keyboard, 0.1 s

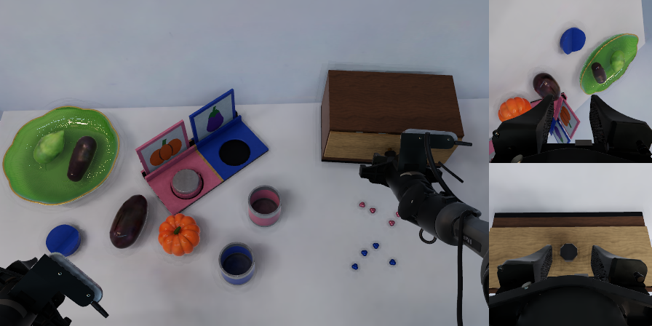R 273 768 439, 5 65 76, -100 -1 8, 49. L -320 661 184, -12 76 63, -69 -53 50, 38. Camera 855, -2 87 49, 100 2 0

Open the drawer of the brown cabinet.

R> f1 w1
